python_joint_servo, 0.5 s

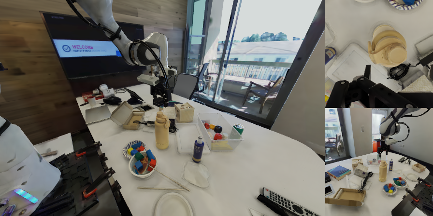R joints 0 14 1 -124 0 138 -1, 565 4 314, 0 0 -100, -1 100 0, 89. Camera 192 -446 587, 58 68 -45, 75 -66 -2
arm.servo_j([-0.003, 0.246, 0.010, -2.157, -0.008, 2.405, -0.019])
arm.gripper.move(0.089)

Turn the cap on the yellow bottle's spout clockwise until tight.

arm.servo_j([-0.002, 0.251, 0.010, -2.158, -0.010, 2.413, -0.020])
arm.gripper.move(0.062)
